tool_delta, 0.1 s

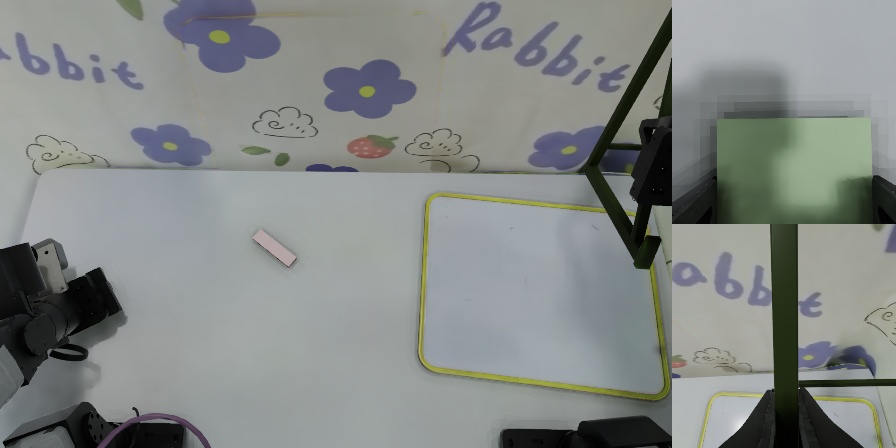R 299 388 248, 5 58 82, 100 0 -6, 9. L -395 699 157, -20 89 41, 89 -1 46, 75. Camera 715, -1 93 37, 100 2 0

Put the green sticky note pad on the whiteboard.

R500500500500500500491 L504500490499500501459
